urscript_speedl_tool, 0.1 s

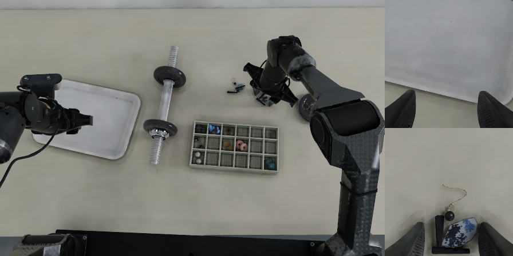R 197 843 419, 0 100 -2, 73 -1 -68, 44. L -301 707 284, 0 96 26, 100 0 -1, 50. Camera 855, -1 93 36, 100 1 0

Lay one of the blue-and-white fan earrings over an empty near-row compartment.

speedl(in_tool([-0.002, 0.001, -0.006, 0.03, 0.00, -0.03]), a=5) # right
rq_move(165) # right
speedl(in_tool([0.000, 0.000, 0.000, 0.00, 0.00, 0.00]), a=5) # left
rq_move(126) # left
